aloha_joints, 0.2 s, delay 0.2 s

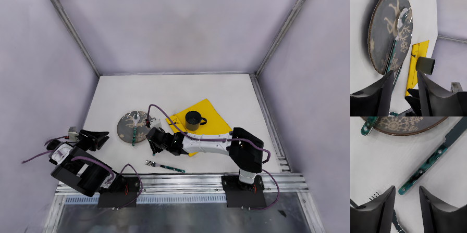R joints 70 107 71 -11 13 33, 181 133 73, 44 54 -71, 59 -78 -23, 33. L joints 61 74 36 -40 66 -5, 221 380 117, 84 -37 -40, 31 -27 91, 33. Camera -110 14 855, 51 1 -86, -1 -100 -2
[1.065, 1.297, 0.629, -0.703, 1.152, -0.094, 0.37, 1.220, 1.862, 1.237, -0.199, 0.236, 0.570, 0.37]

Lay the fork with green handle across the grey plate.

[1.065, 1.297, 0.629, -0.703, 1.153, -0.094, 0.36, 1.263, 1.669, 1.037, -0.117, 0.138, 0.321, 0.41]
